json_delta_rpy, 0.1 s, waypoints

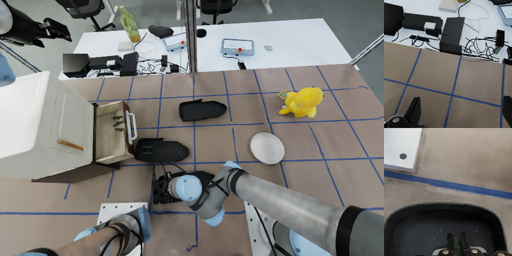R 193 148 59, 4 45 -89, 98 16 12, 10. L 645 439 527, 66 16 -74, 23 -97 0, 88. Camera 181 -22 798, 41 4 -91, -2 -100 -5

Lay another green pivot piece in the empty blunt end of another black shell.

{"right": {"position": {"x": 0.0, "y": -0.3, "z": -26.4}, "rotation": {"roll": -0.4, "pitch": 0.7, "yaw": -0.2}, "grip": 0.00}, "left": {"position": {"x": -0.3, "y": 0.2, "z": 0.2}, "rotation": {"roll": -0.2, "pitch": 0.2, "yaw": -0.2}}}
